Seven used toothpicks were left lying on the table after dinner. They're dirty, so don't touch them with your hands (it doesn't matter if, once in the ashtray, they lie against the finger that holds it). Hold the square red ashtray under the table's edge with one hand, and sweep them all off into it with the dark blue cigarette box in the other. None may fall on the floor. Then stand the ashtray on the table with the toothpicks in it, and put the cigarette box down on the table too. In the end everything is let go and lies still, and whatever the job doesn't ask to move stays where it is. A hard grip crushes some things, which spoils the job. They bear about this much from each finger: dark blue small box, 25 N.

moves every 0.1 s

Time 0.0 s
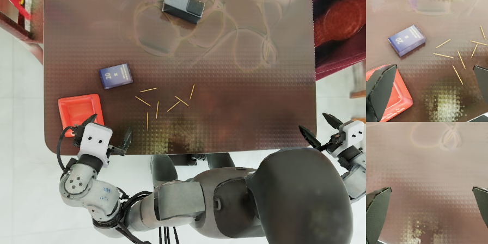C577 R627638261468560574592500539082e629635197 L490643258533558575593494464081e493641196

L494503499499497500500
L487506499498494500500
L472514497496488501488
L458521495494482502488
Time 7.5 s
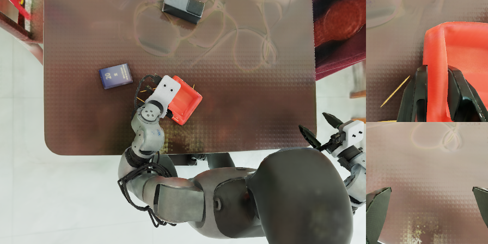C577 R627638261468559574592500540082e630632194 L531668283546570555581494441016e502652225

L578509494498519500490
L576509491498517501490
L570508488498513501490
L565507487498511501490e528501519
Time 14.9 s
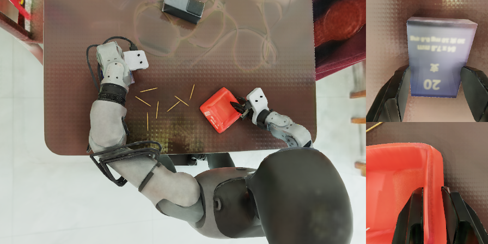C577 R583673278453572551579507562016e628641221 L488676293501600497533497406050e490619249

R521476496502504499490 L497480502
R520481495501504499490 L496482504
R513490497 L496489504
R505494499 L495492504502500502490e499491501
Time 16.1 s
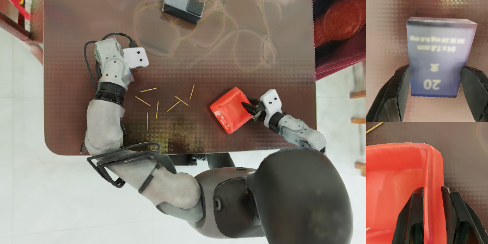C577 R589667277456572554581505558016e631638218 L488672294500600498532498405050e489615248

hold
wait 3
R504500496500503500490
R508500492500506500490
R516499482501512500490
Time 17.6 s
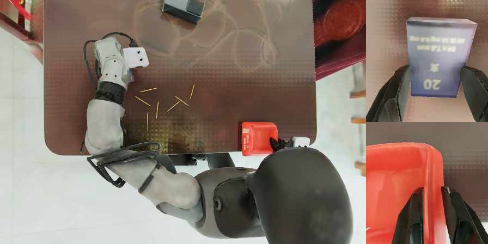C577 R618668245499573568600507494016e619614174 L488671293501600496530496405050e489615249

R533497449504506498490 L503500484491517498490
R530500444503499498490 L504499479488523499490
R528501441502496498490 L504498475486526499490e498491498
R524510445500494499490 L506498473484529501490e499491500
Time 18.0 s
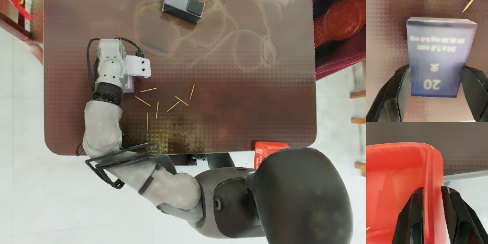C577 R629669227501570571600506493016e606606168 L489670287498599484504484401050e488613248

R521517448499495499490 L506499471483529501490
R515530460498495499490 L509502468482528500490
R511539469498497499490 L507499471483528502490
R504548480497498500490 L505498472484528505490
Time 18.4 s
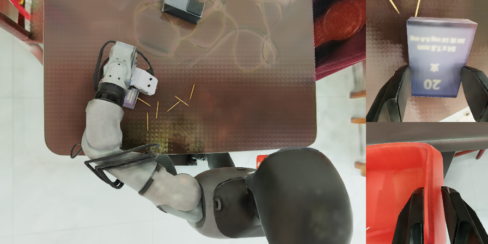C577 R634679218497568573600505500016e606615169 L492669278489594467473465410050e488611248

R501552484496500500490 L504498472485529506490
R496547494496501500490 L505501470485529508490
R493542500495502501490 L506503468485529508490
R488529512496502501490 L507505468486529509490
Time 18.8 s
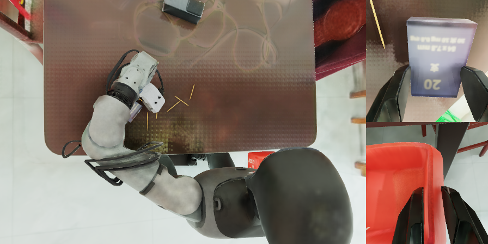C577 R634694221497569573600505499016e608627173 L495668270469587461448450430050e489607249

R485520521496502501490 L509505469487529510490
R479510526497502501490 L509507471491525508490
R475504530e488507501 L509508473494522506490
R469501524e483505499 L507510477498515501490
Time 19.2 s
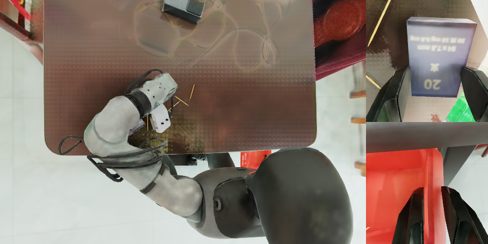C577 R628697231499569572600505497016e606631175 L499670262452581465435441452050e491605251

R466501519 L507511481501510497490e500494499
R464500510 L504512485502505495490e500493499
R462500504 L502512486501502496490
R467500501 L500511487
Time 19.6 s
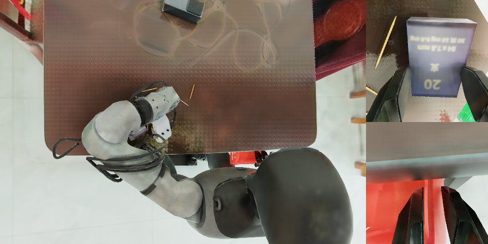C577 R617696235499570571600505497016e600632174 L501673258454584472429446454050e491604250

R472499501 L500509493
R480500499 L499507495
R485500497 L499506495
R490500497 L498504495e505496504
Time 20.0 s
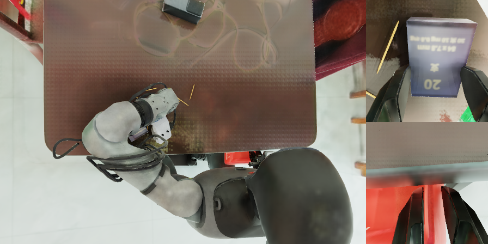C577 R612696236499570571600504497016e598631174 L501674258455585472429447454050e491604250

R492500497 L499503495e505495504
R493500498 L498502493
R494500497 L499503490496498500490
R494500497 L500503490496499500490
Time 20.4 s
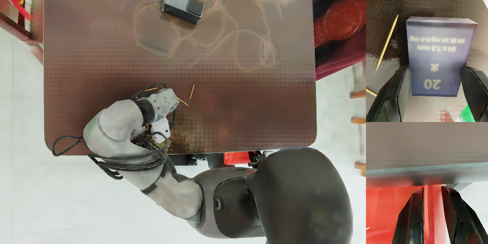C577 R612696236499570571600504497016e598631173 L501675259454585474429447454050e492603251

R494500497 L500502492497499500490
R495500498 L500502493497499500490
R497500500 L501502494497500499490
L501502495
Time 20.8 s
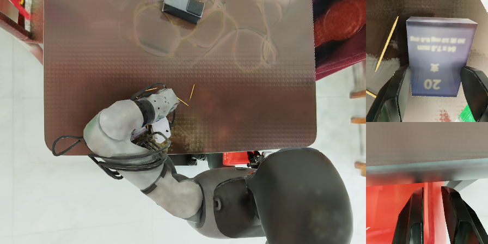C577 R611696235498571571600505497016e597631173 L501675258454585473430447453050e492603251

L501501495
L500501496
L500501496
L500501496
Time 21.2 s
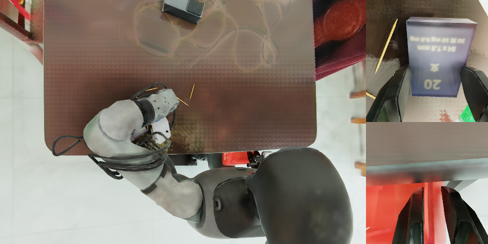C577 R610696235498571571600505497016e597631173 L501675258454584473429446454050e492603251

L500501497
L500501497
L500501497
L500501497
L500501497
L500501497
L500501497
L500501497
L500501497
L500501498
L502501499
L504501500499499500490
L510501503499498500490
L515502506499497500490
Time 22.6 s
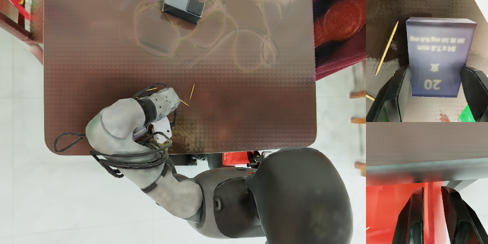C577 R610696235498571571600505497016e597631173 L502674257453583470431444454050e494603253

L522502511500496499490
L527502516502496498490e522499517
L530502521504497496490e525497517
L530502523505499496490
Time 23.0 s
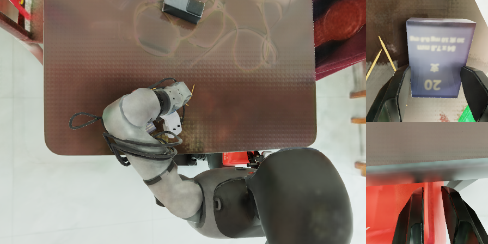C577 R610696235498571571600505497016e597631173 L508674260451580465434440455050e501604259

L528503524505504495490
L530502527506511494490
L532503528506517493490
L533502527506521493490
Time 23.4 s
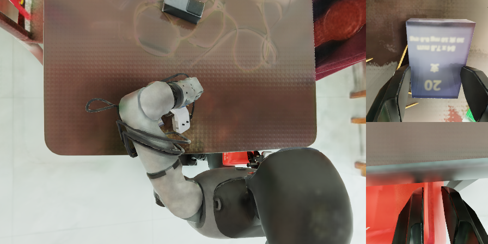C577 R610696235498571571600505497016e597631173 L515674264448580469429439464050e508605262

L533503525507516492490e526495508
L532502524507510492490e525494506
L529502519507497494490
L526502514505488494490
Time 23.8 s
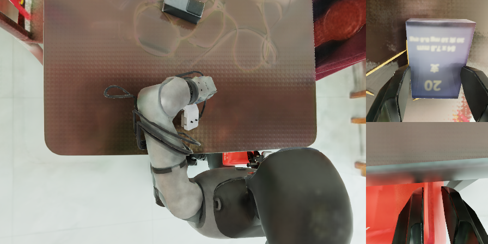C577 R610696235498571571600505497016e597631173 L523675269447582476424442469050e515604265

L525502514506484494490
L525502513505483494490
L523501514506485494490
L523501514506487494490e515499502
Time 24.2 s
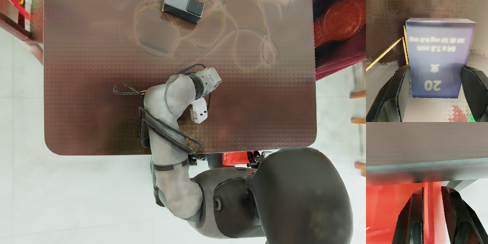C577 R610696235498571571600505497016e597631173 L528675271453583468431444455050e518606265

L522502515505492495490e516498501
L520501516505495496490
L518501517505500496490
L518501517505504495490
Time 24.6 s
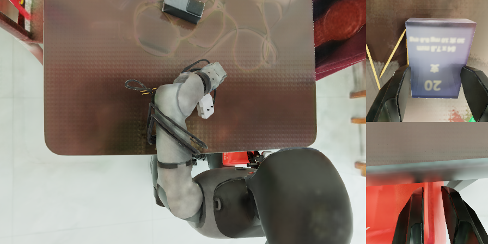C577 R610696235498571571600505497016e597631173 L533675274455583467433444452050e523607266

L519501519505509495490
L520501519505513495490
L521501520504520496490e522500498
L521501521505525496490e524500498
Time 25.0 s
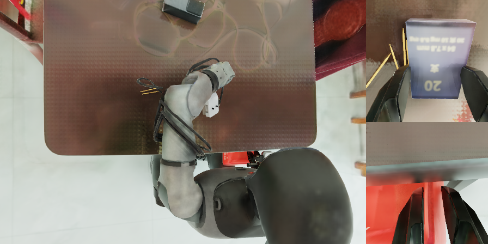C577 R610696235498571571600505497016e597631173 L538675277451583474425445464050e528608266

L522501521504530496490
L522502519504532496490
L524501518504537497490
L523502515504537497490
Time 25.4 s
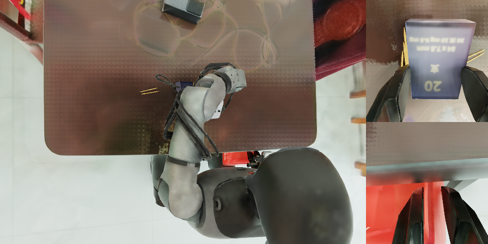C577 R610696235498571571600505497016e597631173 L544675281446584493416446494050e536608265

L524502512503537497490
L525502509503537498490
L526502505502536498490
L526501502502534498490
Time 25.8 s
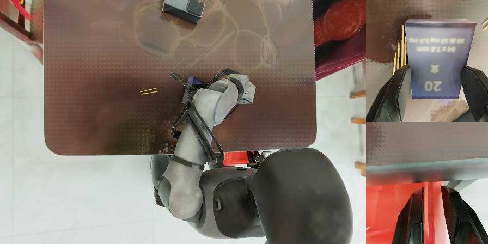C577 R610696235498571571600505497016e597631173 L551675283448584516421445527050e541607263

L526501497501531499490
L527501493501529499490
L528501489502523499490
L529501487502519499490
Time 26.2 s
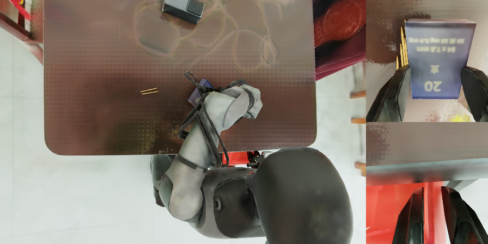C577 R610696235498571571600505497016e597631173 L558675281453582532434443549050e546606261

L529501484501510498490
L529501483501503497490
L527501483500496496490
L524501482499490496490
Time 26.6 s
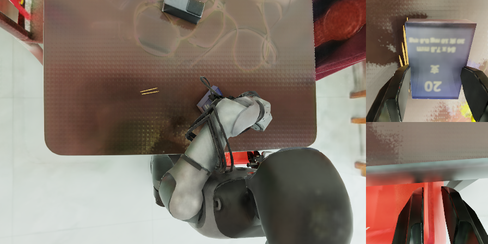C577 R610696235498571571600505497016e597631173 L565675276453581536438441551050e551607258

L517501487498489496490
L512501492499490496490
L501495499499494496490
L494489504499496497490e496480502
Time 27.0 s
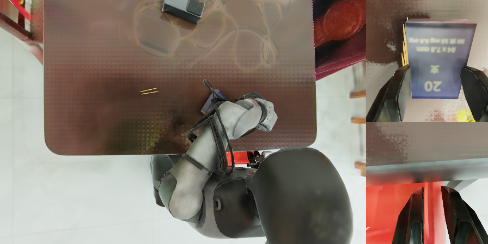C577 R610696235498571571600505497016e597631173 L567675273452583530431444546050e552607257

L475483511499497498490e483468509
L458480519502497500490
L437484523502495500490
L430488525503497500490
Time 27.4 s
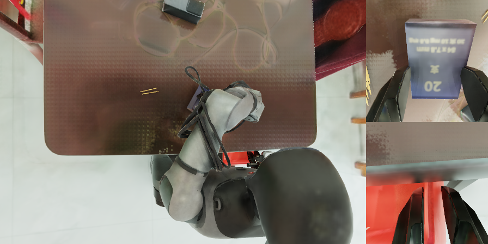C577 R610696235498571571600505497016e597631173 L551670277452585522426447542050e541598261

L423491530505497501490
L422493531505498501490e434493507
L422495532505499502490e433502502
L422497532505499502490
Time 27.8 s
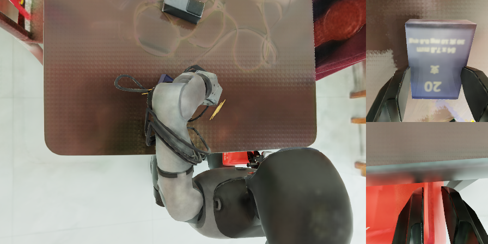C577 R610696235498571571600505497016e597631173 L523670283451586517422448535050e519595263

L433498532506502503490
L436500530505500503490
L454501525505501503490e474512494
L467499521505501503490e480513495
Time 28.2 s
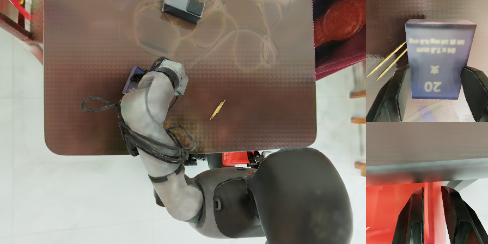C577 R610696235498571571600505497016e597631173 L503673287450585515421448533050e507598261

L485495518506503502490
L494490518506504503490
L498491514505503502490
L498492512505502502490
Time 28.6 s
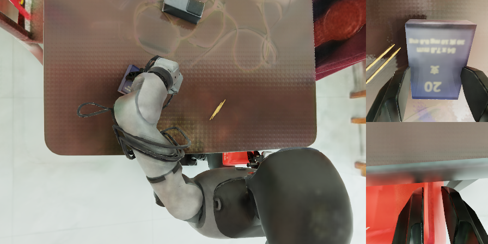C577 R610696235498571571600505497016e597631173 L501673289450585516422448533050e505600260

L498493512505502502490
L498493512505502502490
L498493510504501502490
L500495507503501501490
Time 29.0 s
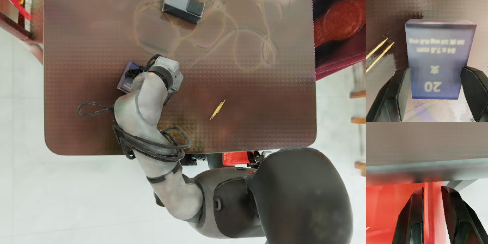C577 R610696235498571571600505497016e597631173 L501671291449584519423446533050e505599260

L500497504
L500499502
hold
hold
